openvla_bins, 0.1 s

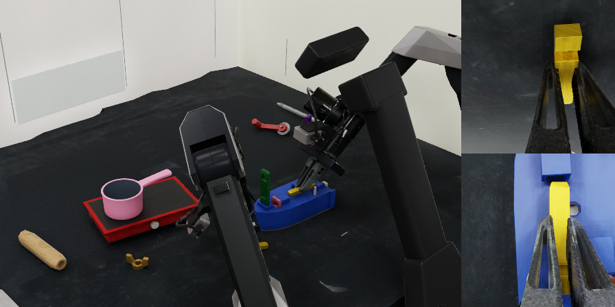R 152 68 1460, -59 81 1, -56 -42 72, 11. L 39 179 1365, 25 82 51, -20 -47 86, 11. Camera 843, 0 -87 -49

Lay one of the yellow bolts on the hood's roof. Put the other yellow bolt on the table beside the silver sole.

128 128 128 128 128 128 0 128 130 129 128 128 128 0
